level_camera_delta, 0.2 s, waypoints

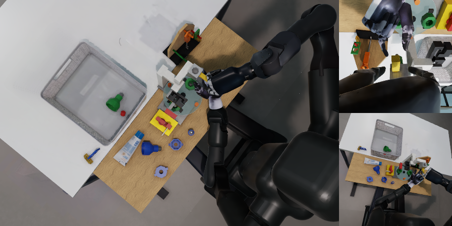R 137 1078 229, -42 86 30, -59 0 -81, 37, tips -30 92 161, -35 147 176, -32 94 110, -52 98 108, -68 101 103. L 98 1161 256, -64 -76 7, 11 0 99, 45, tips -7 105 161, -6 172 167, 9 105 109, 27 109 111, 48 115 108. Camera 1351, 0 99 10, 100 0 0

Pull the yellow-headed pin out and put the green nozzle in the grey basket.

R496510502498500499498t500500500i500500500 L496488500500501501498t500499500i500500500l500500500
